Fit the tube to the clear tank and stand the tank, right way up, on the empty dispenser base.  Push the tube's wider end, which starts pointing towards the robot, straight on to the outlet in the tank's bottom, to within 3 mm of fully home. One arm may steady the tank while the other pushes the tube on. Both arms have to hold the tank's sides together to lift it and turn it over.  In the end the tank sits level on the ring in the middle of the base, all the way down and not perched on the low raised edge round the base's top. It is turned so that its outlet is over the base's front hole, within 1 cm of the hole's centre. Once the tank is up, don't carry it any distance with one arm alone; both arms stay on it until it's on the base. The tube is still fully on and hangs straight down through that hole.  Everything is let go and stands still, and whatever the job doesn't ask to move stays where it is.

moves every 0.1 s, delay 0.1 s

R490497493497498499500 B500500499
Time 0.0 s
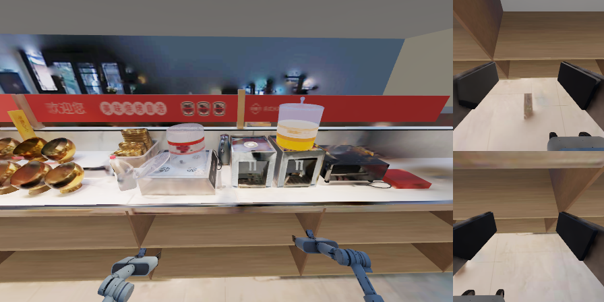C525 R604699392502569572600499498088e605657248 L400711377501569572600499499088e392659232 E500525

R478490487495496499500
R465483480491494498495
R455479474488493497495
R452476474488492497494
R451477473488492497494
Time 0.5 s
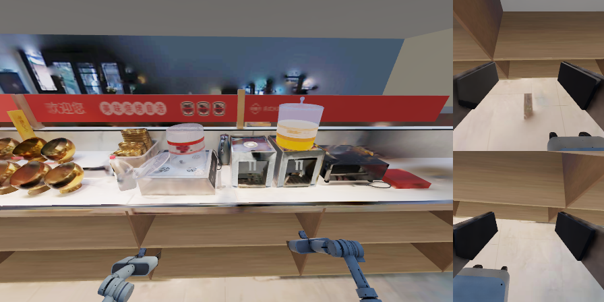C525 R588694380499582558600496508083e601656252 L400711377501569572600499499088e392659232 E500525

R451476474488492498493
R451476473488492498495
R451477474488492497494
R451478474488491497495
R450477473488491498494
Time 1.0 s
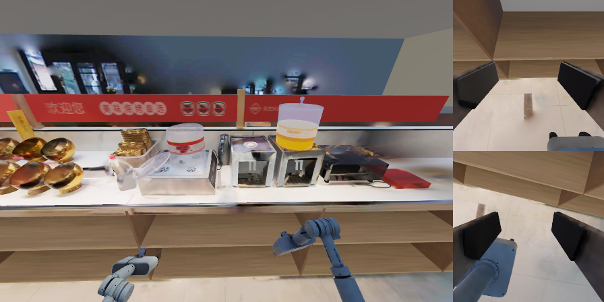C525 R560682361496595531596495526073e588652266 L400711377501569572600499499088e392659232 E500525

R450477473487492498494
R450477473487492497493
R451478473488491497495
R458481477490493498495
R467485483492495499500
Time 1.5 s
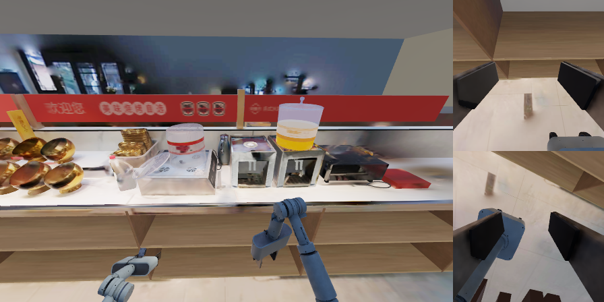C525 R536672346499600505591499541063e573645279 L400711377501569572600499499088e392659232 E500525

R477490489495496499500
R485493493498497499500
R492496498e503497506
R496498501e506499505
hold
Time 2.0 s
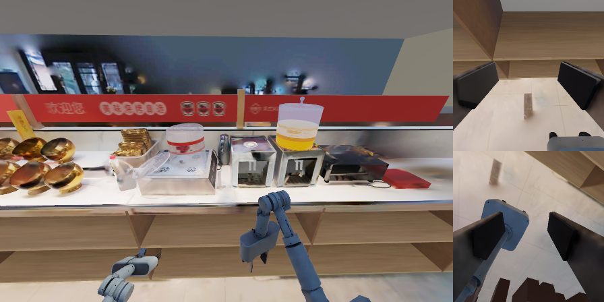C525 R529669342500600500589500545062e567641282 L400711377501569572600499499088e392659233 E500525

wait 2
Le499500501
L501498503500501499500e497500503
L502495507500503499500e493499506
L502491510501503499500e489499509
L502487513502504498500e486498511
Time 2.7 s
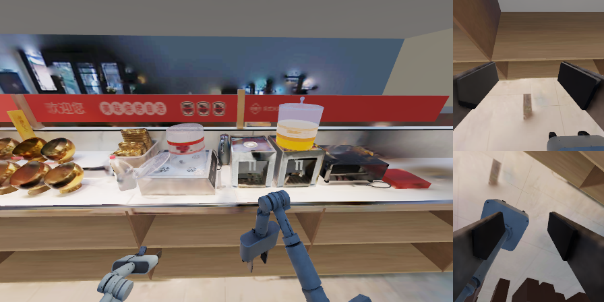C525 R529669342500600500589500545062e567641283 L400709378504569573600498497088e390659235 E500525

L503485515501506498500e483497515
L504481518501507497500e480496518
L505477520502508497500e477494520
L505474520503508497500e475492521
L506470520503509497500e473490522
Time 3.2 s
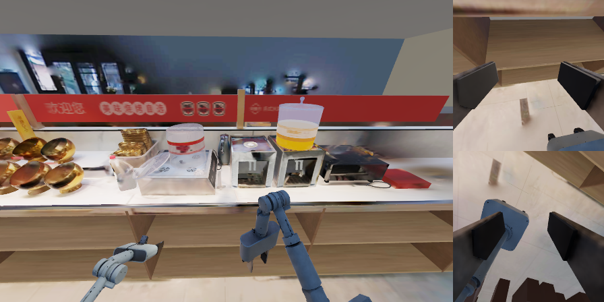C525 R529669342500600500589500545062e567641283 L403698388518566573598492483088e378656245 E500525

L506466520503510497500e471488525
L508462520503511496500e470485526
L508459518503512497500e469482526
L507455517504512497500e468480526
L508451514504512496500e467477525
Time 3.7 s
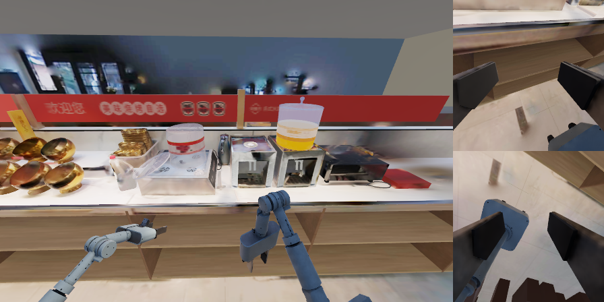C525 R529669342501600500589500545062e567641283 L408680397536560571592487463088e364648257 E500525

L507448511504513497500e467474525
L507445508505513497500e467472523
L507443504506513497500e467469521
L506441501506513497500e468467519
L506440497505513497500e470466518
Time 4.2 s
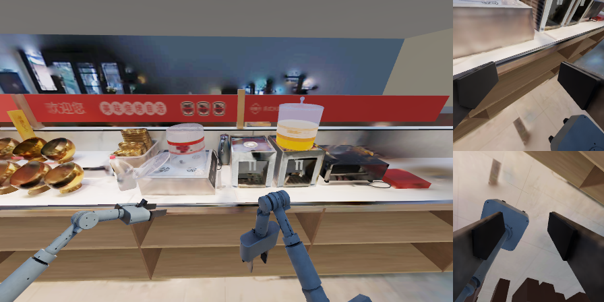C525 R529669342501600500589500545062e567641283 L413651401558551564579485440088e347634269 E500525

L505438494505513497500e471464516
L504437491506512496500e472463513
L503437488506512496500e473462509
L503439485506511497500e475462507
L502439483506510497500e477463504
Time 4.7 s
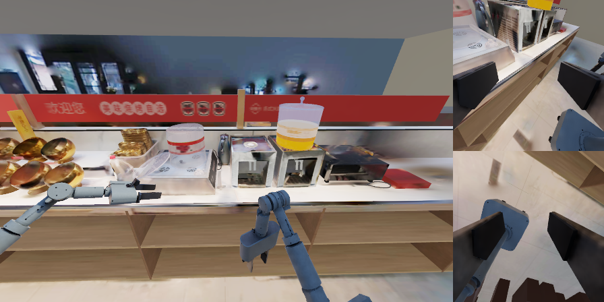C525 R529669342501600500589500545062e567641283 L417618395576540552561488421088e332615276 E500525

L501442480506510497500e478464502
L501442479506510496500e480464500
L501445478506509496500e482467498
L500448479506507496500e484469496
L500452479505507497500e486471495
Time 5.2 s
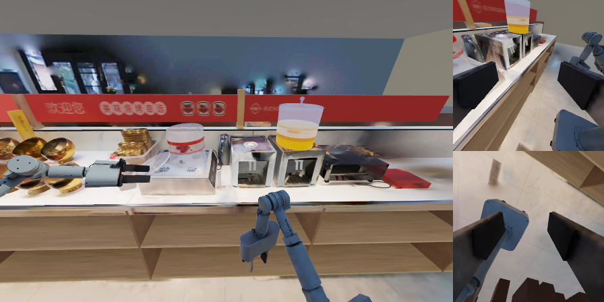C525 R529669342501600500589500545062e567641283 L418584383588527540543494410088e321595276 E500525

L499457479504506497500e488474495
L499460481504505497500e489477493
L499466482504505497500e491480494
L499472485504504497500e493484494
L499479488503502498500e495487495
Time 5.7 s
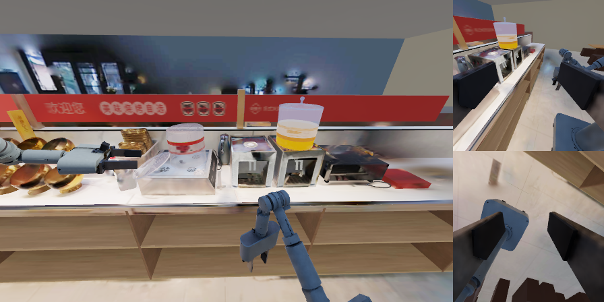C525 R529669342501600500589500545062e567641283 L418564372593518532533499406088e316584273 E500525

L499485492e496491497
L499492495501501500500e498494499
L500497498e500497501
hold
hold
